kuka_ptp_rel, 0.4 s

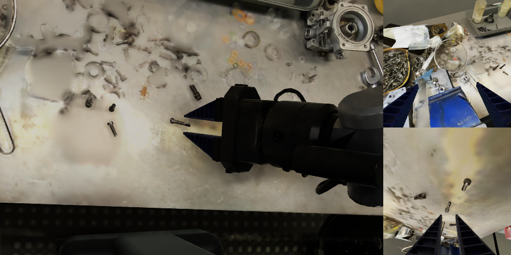R joints -74 -57 89 -139 -37 51 114, 241 16 31, 20 46 -86, -98 3 -21, 25. L joints 65 49 69 -130 125 52 137, 242 422 228, 76 -30 -58, -38 -93 -2, 103. Camera 156 199 716, 11 -26 -96, -3 -97 26

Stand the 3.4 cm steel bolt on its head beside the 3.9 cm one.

R: PTP_REL {A1 -5.42, A2 4.78, A3 -2.54, A4 5.91, A5 -17.27, A6 4.80, A7 5.50}
R: GRIP(25.9)
